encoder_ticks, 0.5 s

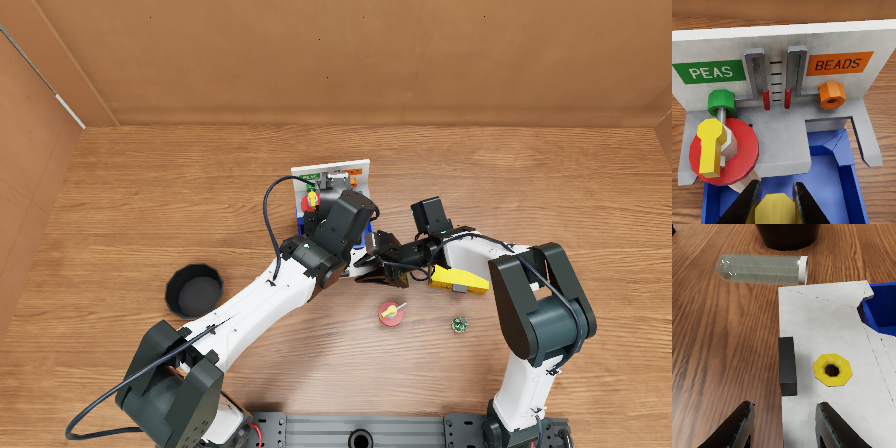R joints 19 113 59 -16 -62 -63, 308 4 81, -11 89 -44, 99 9 -7, 32. L joints -37 89 63 -17 -30 -25, 389 63 200, 79 1 -61, 2 -100 0, 17. Camera -18 47 923, 46 1 -89, 1 -100 -1
2260,3332,2719,1871,1344,1328,32,1625,3066,2760,1857,1712,1766,17

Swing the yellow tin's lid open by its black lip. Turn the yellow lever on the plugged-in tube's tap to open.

2216,3305,2753,1746,1310,1198,32,1600,3109,2719,1904,1686,1734,3
